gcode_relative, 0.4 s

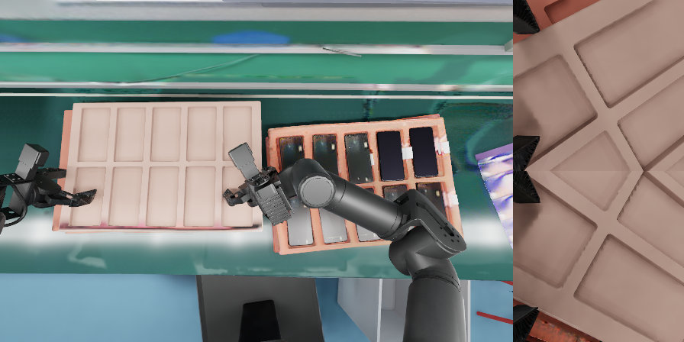R 390 -14 112, 27 25 -93, 44 -89 -11, 108. L 431 452 111, 22 -29 -93, -59 -80 11, 108. Camera 301 -31 930, 14 -2 -99, -10 -100 0

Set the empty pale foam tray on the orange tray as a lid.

T1 G91 G1 X-7.5 Y-56.0 Z-0.3 A0.3 B0.1 C0.4 S108.0
T2 G91 G1 X-11.7 Y-56.4 Z0.8 A0.0 B0.3 C0.5 S108.0
